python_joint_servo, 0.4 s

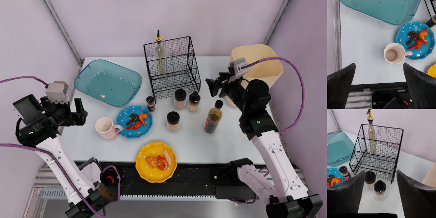R joints 13 47 50 -4 -15 -1, 299 -190 350, 88 47 0, 47 -88 0, 56. L joints 38 47 72 -70 33 28, 186 354 290, 81 -7 -58, -8 -100 1, 86. Camera -198 -23 943, 52 4 -86, 1 -100 -4
right.servo_j([0.230, 0.827, 0.877, -0.068, -0.259, -0.015])
right.gripper.move(0.056)
left.servo_j([0.661, 0.822, 1.253, -1.225, 0.570, 0.483])
left.gripper.move(0.086)

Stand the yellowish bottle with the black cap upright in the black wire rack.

right.servo_j([-0.098, 0.568, 0.758, -0.246, -0.666, -0.040])
